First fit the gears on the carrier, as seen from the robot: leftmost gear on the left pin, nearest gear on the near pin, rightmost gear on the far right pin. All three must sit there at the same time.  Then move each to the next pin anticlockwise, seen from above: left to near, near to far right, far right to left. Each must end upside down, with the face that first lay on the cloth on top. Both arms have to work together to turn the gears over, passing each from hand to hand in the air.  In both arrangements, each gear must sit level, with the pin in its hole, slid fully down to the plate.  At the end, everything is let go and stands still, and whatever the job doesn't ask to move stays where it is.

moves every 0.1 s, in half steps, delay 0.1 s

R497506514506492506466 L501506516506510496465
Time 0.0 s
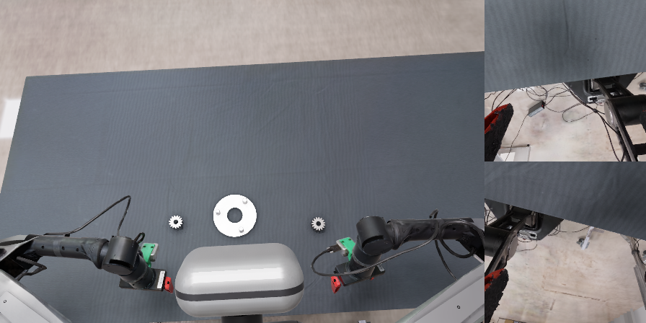C567 R566758271501594466595509529097 L436760268508598481599490493097

R492512528511484513466 L502512528513518491465
R485526559525468527479 L505524562525536481479
R479536585536454538500 L503534586534552474500
R481544595540452542500 L500540600540556470500
R483546597540450542500 L498544602542558470500
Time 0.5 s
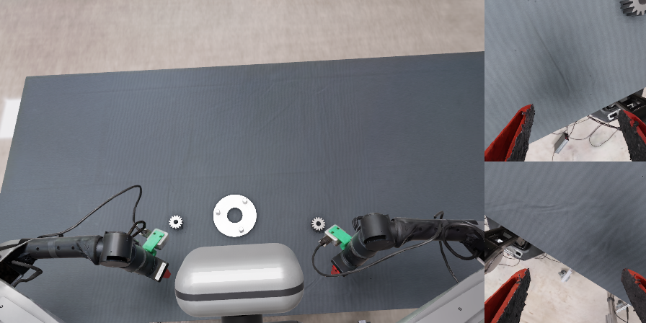C567 R561764285487598486577519561064 L438764284520598498587481455063

R485550597540450542500 L496546604542558470500
R487550597540448544500 L496546606540558468500
R487554593538450542500 L498548604540556468500
R489556592536454542500 L498548602538554470500
R482560569526464532500 L506554578527542477500
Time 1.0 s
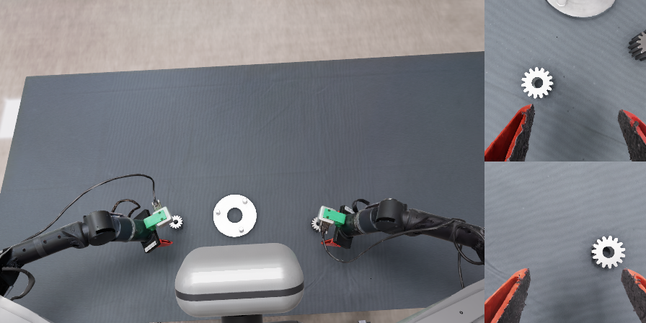C567 R555773311449586507526508596064 L439774311552584515539492408063

R477562551517476523500 L519556561519528483500
R473550521505486514500 L525546527507514490500
R478538505 L522534509
R486520497 L514518499
R494510500 L508510498
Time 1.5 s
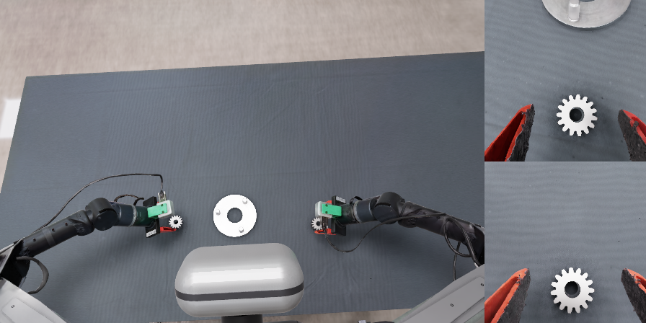C567 R551784320436577506510500600064 L441783321562577514521501402063

R500504502 L504504498
L504504498
L504504498
L504504498
L502504498
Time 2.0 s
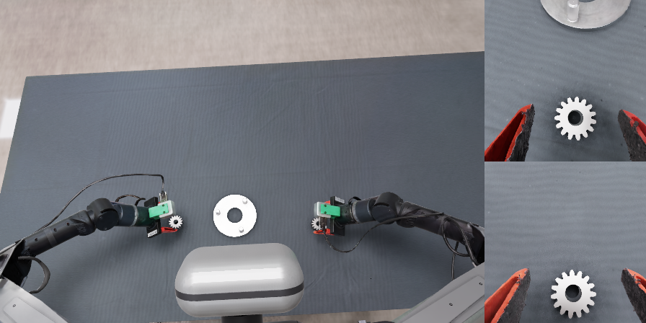C567 R550784320436577506510500600064 L442783321562577514521501402063

hold
hold
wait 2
R504506498500502500500 L502508500
R508512496500504500500 L502516500500498498500
R512528495500506498500 L504530500500496498500
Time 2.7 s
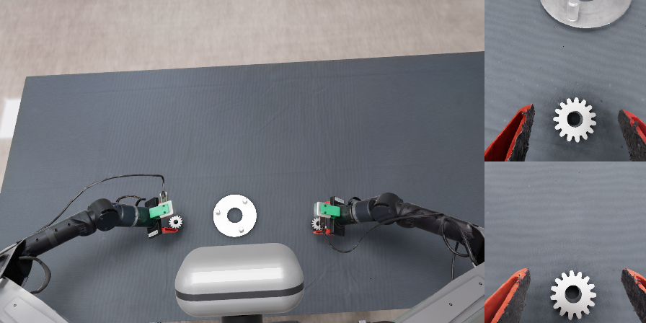C567 R550785320436576507510500599064 L442785321563577514522500402063

R512540495500508498500 L504542500500494500500
R508544492 L504544498
R504544492 L504540496
R500532494 L502528498
R498522496 L502518498
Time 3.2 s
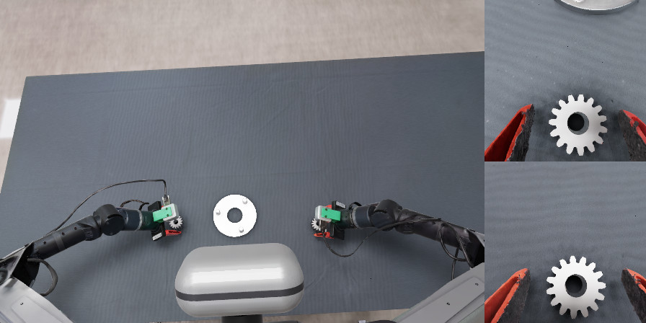C567 R552793320437577510514499599064 L443793321563576516526500403063

R498510498500500500463 L502508500502502500463
R498504498500500500463 L500502500502502500463
R500502500500498500477 L500500500500500500477
R500500498500498500486 L498500500500500502486
R500500500500500500486 L500500500500502502486
